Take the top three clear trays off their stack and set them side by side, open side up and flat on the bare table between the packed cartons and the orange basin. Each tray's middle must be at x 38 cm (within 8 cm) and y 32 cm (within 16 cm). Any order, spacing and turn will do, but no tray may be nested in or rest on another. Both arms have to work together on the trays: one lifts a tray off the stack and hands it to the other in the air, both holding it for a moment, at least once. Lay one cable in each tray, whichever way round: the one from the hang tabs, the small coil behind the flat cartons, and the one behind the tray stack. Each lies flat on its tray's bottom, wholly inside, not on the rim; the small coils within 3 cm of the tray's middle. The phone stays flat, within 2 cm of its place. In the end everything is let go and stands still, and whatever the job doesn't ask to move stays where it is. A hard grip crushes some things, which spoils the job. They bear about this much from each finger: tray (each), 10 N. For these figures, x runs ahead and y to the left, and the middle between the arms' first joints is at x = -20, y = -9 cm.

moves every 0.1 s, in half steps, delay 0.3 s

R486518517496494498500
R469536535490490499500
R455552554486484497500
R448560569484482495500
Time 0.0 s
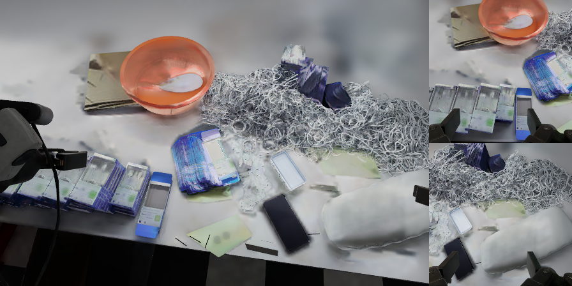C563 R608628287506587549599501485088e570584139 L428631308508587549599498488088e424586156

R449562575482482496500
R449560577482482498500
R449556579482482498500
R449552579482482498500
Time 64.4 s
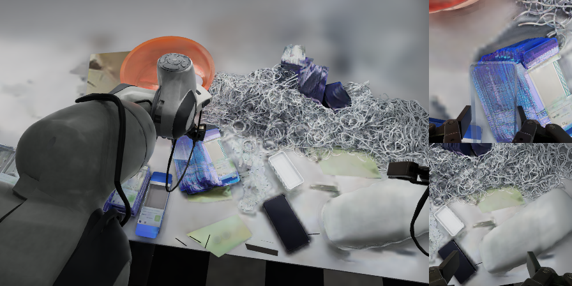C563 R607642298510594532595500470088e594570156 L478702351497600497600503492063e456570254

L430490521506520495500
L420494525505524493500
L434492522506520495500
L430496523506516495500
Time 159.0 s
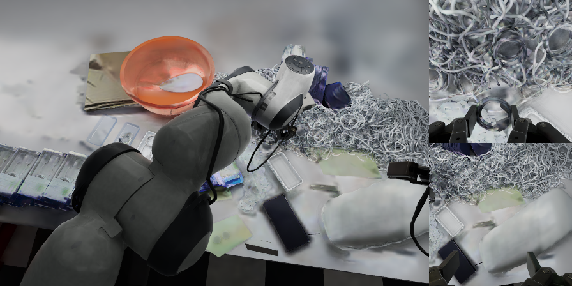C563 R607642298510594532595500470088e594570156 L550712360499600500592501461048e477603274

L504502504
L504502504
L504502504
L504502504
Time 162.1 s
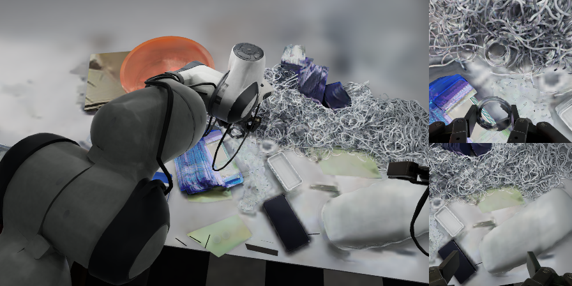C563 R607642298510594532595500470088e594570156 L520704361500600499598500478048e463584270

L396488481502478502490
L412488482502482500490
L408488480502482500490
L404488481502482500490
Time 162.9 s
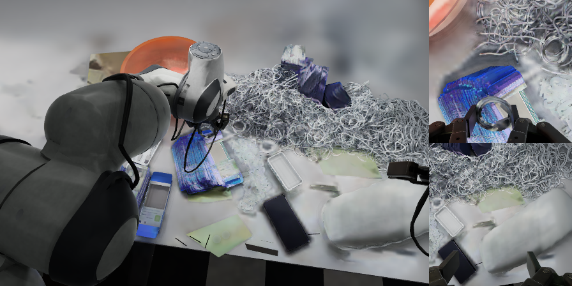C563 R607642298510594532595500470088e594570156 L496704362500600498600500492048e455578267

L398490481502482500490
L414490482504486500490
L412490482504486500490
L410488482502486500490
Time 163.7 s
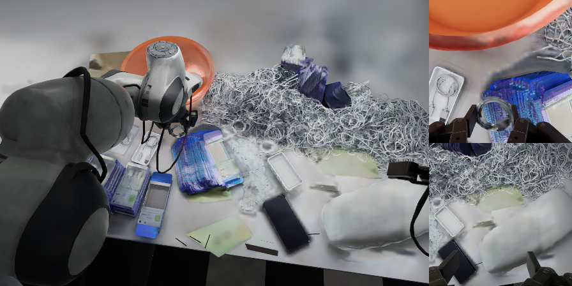C563 R607642298510594532595500470088e594570156 L471704363499600499600501508048e447574266

L403492491502484498490
L419492489504486500490
L417494492504486500490
L417494494502486500490
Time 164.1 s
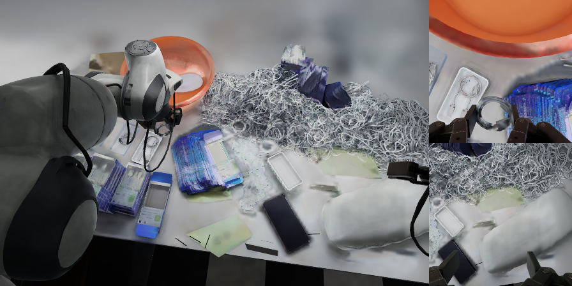C563 R607642298510594532595500470088e594570156 L459704364499600498599501515048e444573265

L407496496502484500490
L423496497502486500490
L420498501502486500490
L418502505502486500490
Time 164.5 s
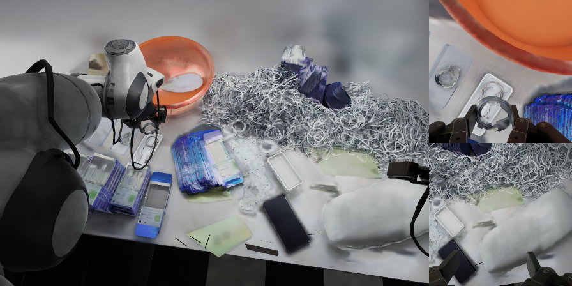C563 R607642298510594532595500470088e594570156 L448704366499600499598501522048e441573266

L409506512502484500490
L423506511502488500490
L419508517502486500490
L418510522502486500490
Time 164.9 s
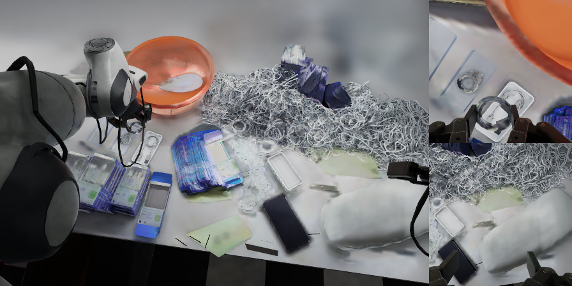C563 R607642298510594532595500470088e594570156 L436704367500600499596501529048e438573267

L408512527502484500490
L424510521500488502490
L420516521500488502490
L420520523500486502490
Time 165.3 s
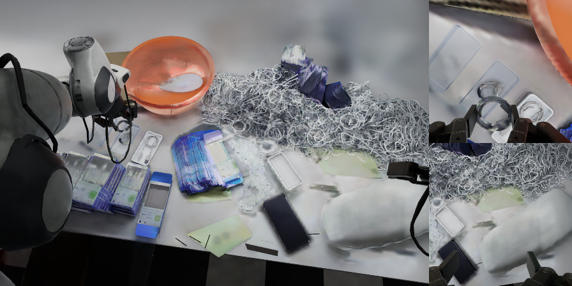C563 R607642298510594532595500470088e594570156 L425705369500600499594500535048e435574269

L412524524498484500490
L425520519498488500490
L435530516498490500490
L449536513498492502490
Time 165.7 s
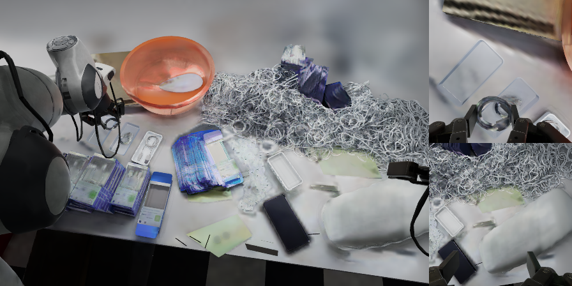C563 R607642298510594532595500470088e594570156 L414707373500600500591500541048e432577273

L459538510498492502490
L463536509498494502490
L469526509
L475522508
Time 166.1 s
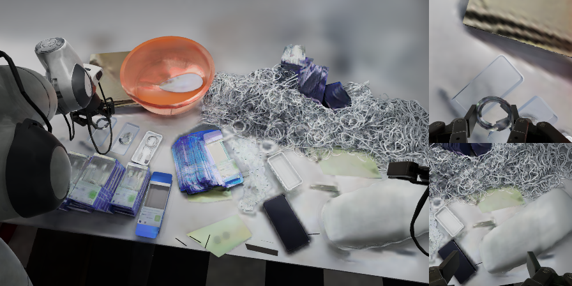C563 R607642298510594532595500470088e594570156 L405712375500600500589500546048e429581277

L480520506
L484518503
L486518503
L486518503
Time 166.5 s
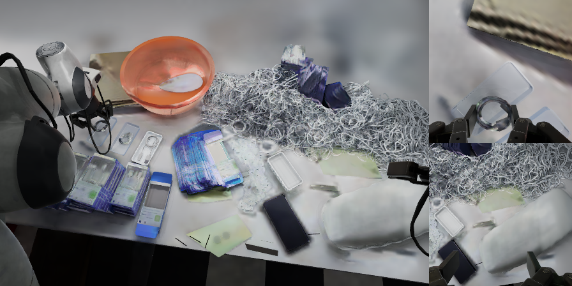C563 R607642298510594532595500470088e594570156 L402717376500600498588501548048e429585280

L486518503
L488516503
L488510503
L490504503
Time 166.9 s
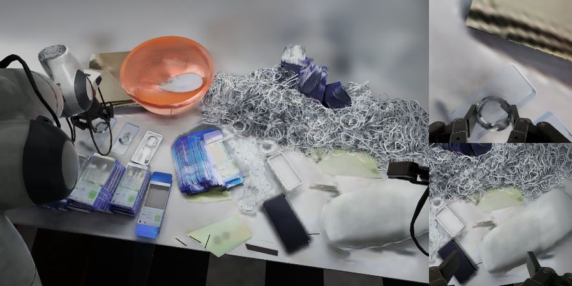C563 R607642298510594532595500470088e594570156 L401720376500600498588501548048e428587282

L490500503
L492498503
L492496501
L492498501
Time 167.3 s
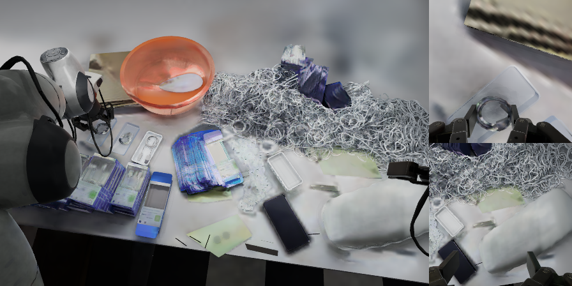C563 R607642298510594532595500470088e594570156 L401722376500600498588501548048e428588283

L494498499
L496498496
L498498496
L500498496
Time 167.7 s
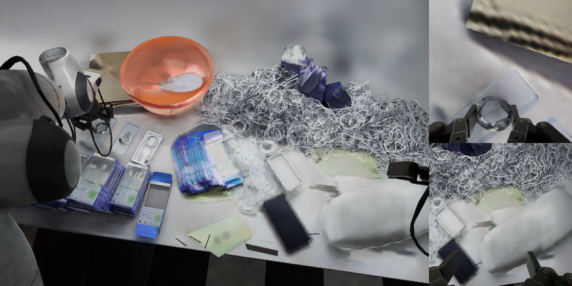C563 R607642298510594532595500470088e594570156 L400722377500600499588501548048e428588283

L500500496
L500500496
L500500496
L500500496
L500500496
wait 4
L502496500
L502496500
hold
hold
hold
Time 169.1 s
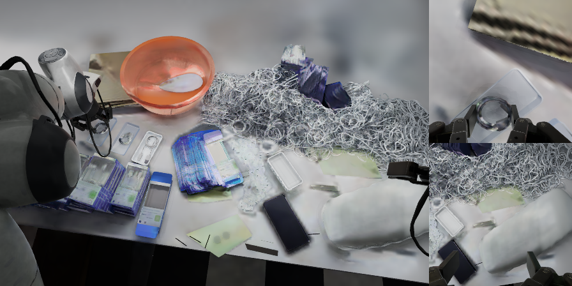C563 R607642298510594532595500470088e594570156 L399722377500600499588501548048e428588283

hold
L502502498
L502506498
L502508498
L502506500
L500506500
L500504502
L500504502500500500515
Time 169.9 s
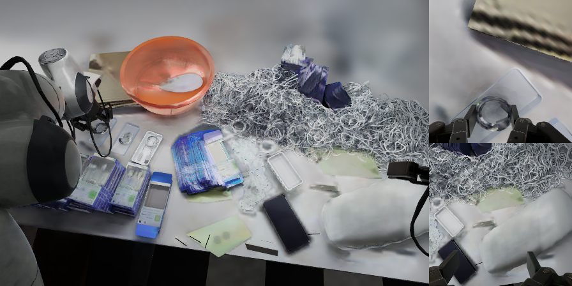C563 R607642298510594532595500470088e594570156 L400722376499600499588501548048e428588283

L500504502500500500515
L500504502500500500515
L500504502500500500511
L500504502
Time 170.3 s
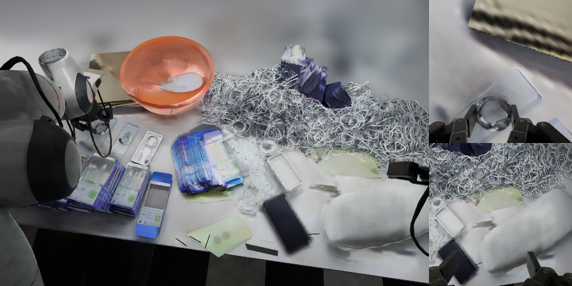C563 R607642298510594532595500470088e594570156 L400722376499600499588501548050e428588283

L500504502
L500504502
L500504502
L500504502
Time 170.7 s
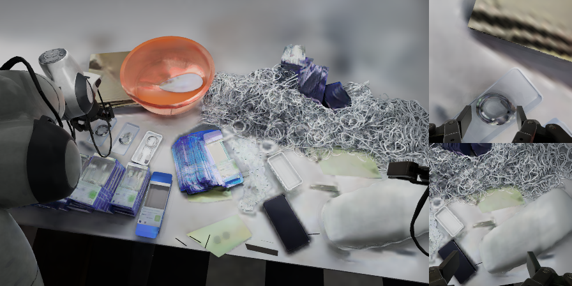C563 R607642298510594532595500470088e594570156 L400722376499600499588501548063e428588283

L500504502
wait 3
L502486502502506500500
L502472502502514500500
L502450498500524498500
L501428494500532498500
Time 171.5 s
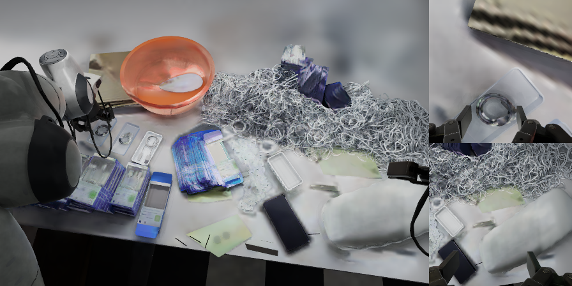C563 R607642298510594532595500470088e594570156 L400723376499600499588501548063e428588283

L505408486498540498525
L506398475496546500525
L508396461496550502525
L514400451496552502513
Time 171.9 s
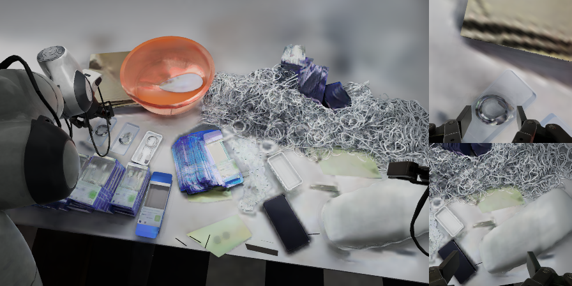C563 R607642298510594532595500470088e594570156 L400719378500600501593500538063e428586281

L520408438494552503500
L526414429494552503500
L533420423494552503500
L537426416494552505500
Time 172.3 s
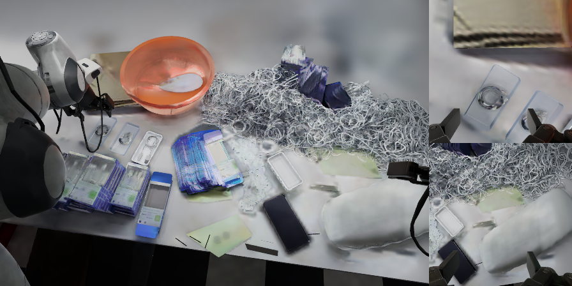C563 R607642298510594532595500470088e594570156 L402707378500600502598499518088e428580276

L538430414496550504500
L538434412496550504500
L533440417496544504500
L527446423496540504500
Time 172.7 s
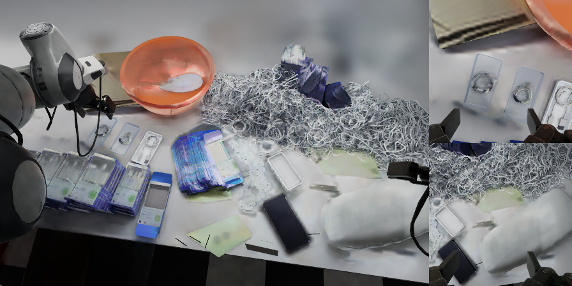C563 R607642298510594532595500470088e594570156 L408696371501600502599499489088e428572266

L515462440497526506500
L502474456495516507500
L493484467495508507500
L490490475495506507500
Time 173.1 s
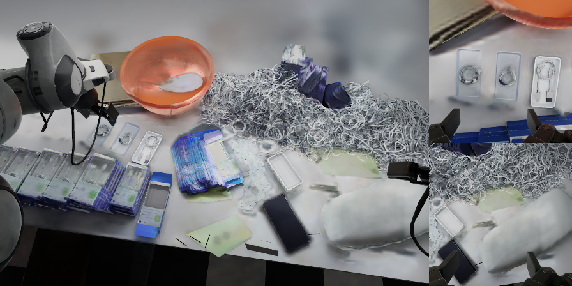C563 R607642298510594532595500470088e594570156 L415689363502600502595498469088e428566257

L488490479497504506500
L488490479497504506500
L490488483497502506500
L495488486
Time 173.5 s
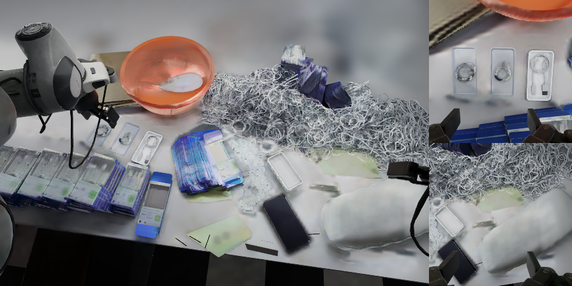C563 R607642298510594532595500470088e594570156 L416687361502600501594499465088e428564254

L497492492
L500496496
hold
L500504500
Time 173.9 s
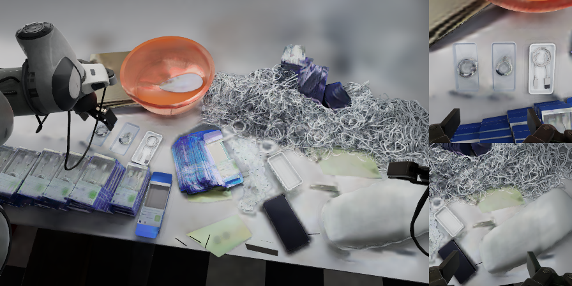C563 R607642298510594532595500470088e594570156 L415687359500600500593500463088e428564253

L500504502
L500502504
L498502504
L498502504
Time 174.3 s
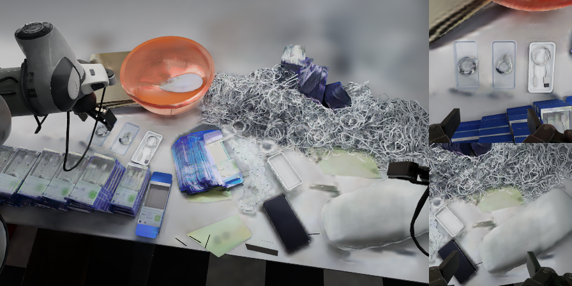C563 R607642298510594532595500470088e594570156 L415686358499600500593501464088e428563252

L498502504
L498502504
L498502504
L498502504
L498502504
L498502504
L500502504
L500502504
L500502504
L498502504
L498502504
L498502504
L498502504
L500502504
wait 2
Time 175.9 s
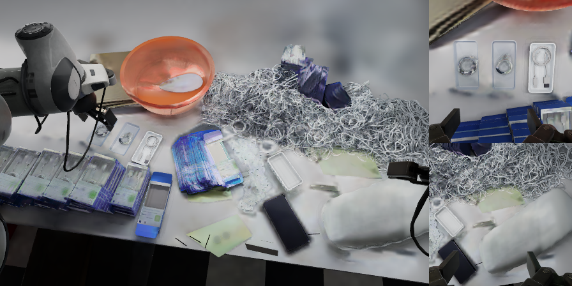C563 R607642298510594532595500470088e594570156 L415686358499600500593501464088e428563252

hold
hold
hold
hold
hold
